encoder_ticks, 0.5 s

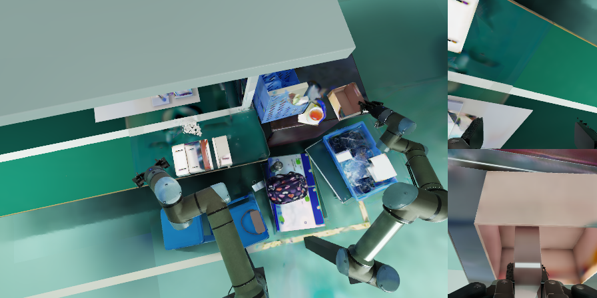R joints 60 -39 73 -167 -62 -27, 897 -518 109, 75 12 -65, -17 99 0, 22. L joints 103 -76 77 -126 -71 -8, 652 679 415, 44 45 -78, -51 84 19, 88. Camera 461 381 1378, 22 -3 -97, -16 -99 0
2731,1599,2883,149,1345,1737,22,3215,1180,2927,619,1243,1957,88

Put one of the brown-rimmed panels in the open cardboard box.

2731,1607,2887,138,1345,1738,0,3215,1180,2927,619,1243,1957,88
